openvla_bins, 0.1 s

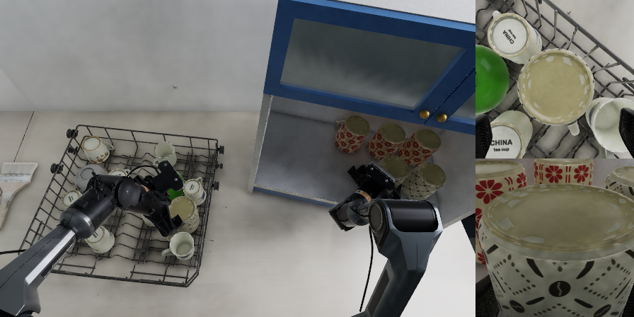R 432 55 890, 73 -40 55, 65 67 -37, 84. L -172 123 756, 25 29 92, 60 70 -39, 99. Camera 871, 4 -52 -85

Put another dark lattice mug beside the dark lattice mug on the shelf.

128 128 128 128 128 128 243 131 131 137 127 128 128 254
